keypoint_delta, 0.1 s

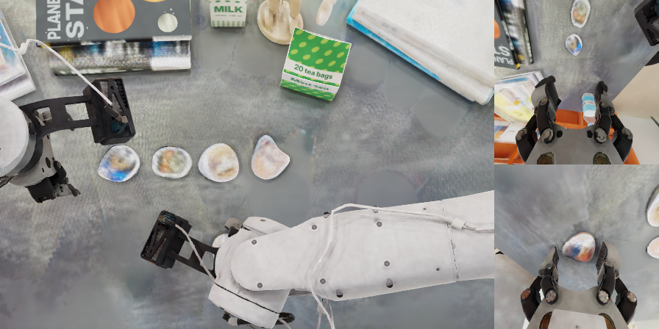R -23 903 2, -16 98 7, 40 0 92, 75. L -228 744 118, 10 99 3, 28 0 -96, 68. Camera 913, 0 99 15, 100 0 0

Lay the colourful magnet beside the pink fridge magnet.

R500500500504500510496500490 L500500500501500496498500504
